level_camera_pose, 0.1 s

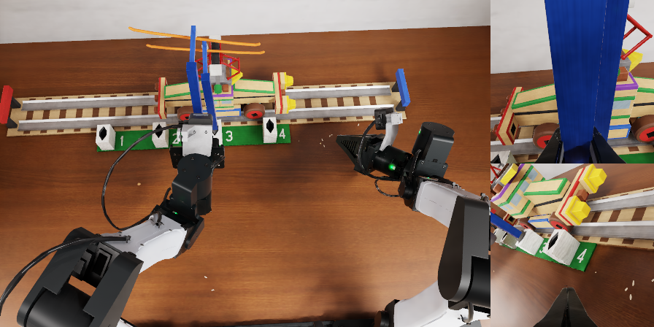R 206 794 374, -75 33 57, 63 62 47, 0. L -95 740 386, -2 20 98, 100 3 1, 16. Camera 899, 0 93 37, 100 0 0
R552699343425533557563562547000 L476685346498520598600503501016

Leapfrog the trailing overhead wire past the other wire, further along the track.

L486680348494515599600499506000
